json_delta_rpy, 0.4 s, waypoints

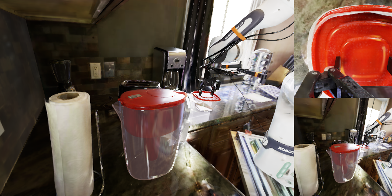R 282 -330 93, 3 -2 -100, 89 45 2, 75. Camera 328 607 399, 33 -87 -36, -93 -37 3

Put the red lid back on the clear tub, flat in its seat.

{"arm": {"position": {"x": 0.2, "y": -0.2, "z": -0.1}, "rotation": {"roll": -0.1, "pitch": 0.0, "yaw": 0.1}, "grip": 1.00}}
